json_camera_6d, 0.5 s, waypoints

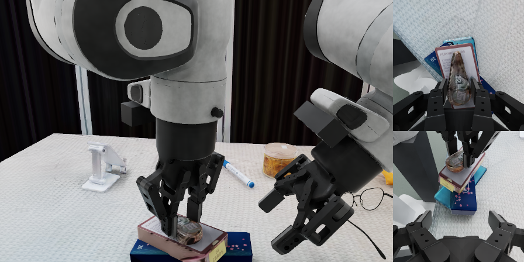R 105 131 416, -66 71 25, 2 -31 95, 85. L -20 122 416, -6 93 36, 72 -22 66, 35. Camera 333, 0 -95 -31
{"right": {"position": [0.105, 0.131, 0.416], "rotation": [-0.748, -0.635, -0.191, 0.021, -0.311, 0.950], "gripper": 0.085}, "left": {"position": [-0.020, 0.122, 0.416], "rotation": [-0.693, -0.298, 0.656, 0.718, -0.217, 0.661], "gripper": 0.035}}

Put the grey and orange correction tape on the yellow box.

{"right": {"position": [0.105, 0.131, 0.416], "rotation": [-0.748, -0.635, -0.191, 0.021, -0.311, 0.950], "gripper": 0.085}, "left": {"position": [-0.016, 0.124, 0.418], "rotation": [-0.693, -0.296, 0.657, 0.718, -0.216, 0.661], "gripper": 0.000}}
